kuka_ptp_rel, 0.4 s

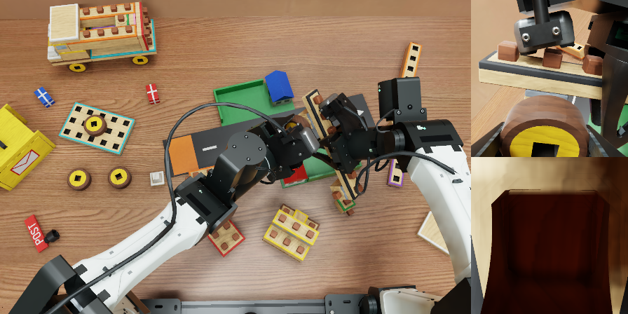R joints 4 85 64 -50 -39 -28, 308 -128 179, 24 64 -73, 66 -66 -36, 27. L joints -44 85 49 18 3 25, 321 -80 232, 65 -70 -30, -75 -52 -40, 51. Camera 31 40 899, 34 -1 -94, -2 -100 0

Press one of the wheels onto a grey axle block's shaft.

R: PTP_REL {A1 0.10, A2 -0.02, A3 -0.02, A4 0.05, A5 0.05, A6 0.12}
R: GRIP(0.0)
L: PTP_REL {A1 0.72, A2 -0.46, A3 0.38, A4 -0.86, A5 0.78, A6 0.20}
L: GRIP(10.5)
